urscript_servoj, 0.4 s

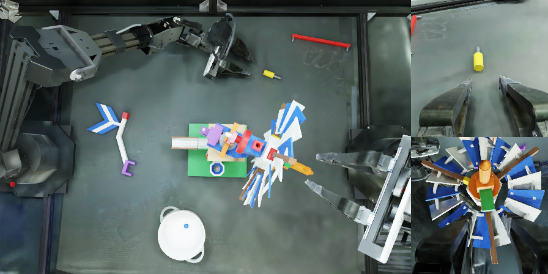R joints 26 -35 27 141 -69 57, -12 -160 325, 31 68 -67, -91 42 1, 32. L joints 42 53 -14 -96 59 126, 261 -107 22, -35 -90 -26, -93 36 1, 31. Camera 2 -4 694, 9 2 -100, 1 -100 -2
servoj([0.4625, -0.6130, 0.4690, 2.4671, -1.2038, 1.0020]) # right
rq_move(118) # right
servoj([0.7340, 0.9289, -0.2366, -1.6727, 1.0256, 2.2004]) # left
rq_move(125) # left

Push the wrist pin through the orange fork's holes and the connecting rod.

rq_move(117) # right
servoj([0.7398, 0.9335, -0.2566, -1.6706, 1.0231, 2.2003]) # left
rq_move(123) # left
